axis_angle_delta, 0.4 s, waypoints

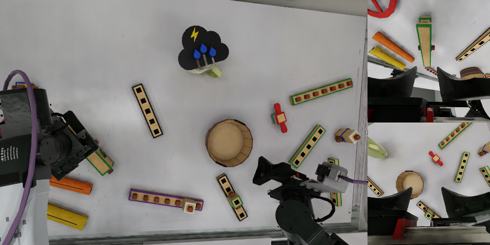R 319 -128 162, 72 -21 -66, -35 -93 -8, 87. L 340 350 117, -4 -3 -100, 65 -76 0, 56. Camera 449 208 702, -5 -17 -98, 4 -99 16

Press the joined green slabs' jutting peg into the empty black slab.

right position: 0.0 0.0 0.0
left position: -0.5 0.0 -1.7; rotation: -0.53 0.57 0.63 2.4; gripper: 5.6
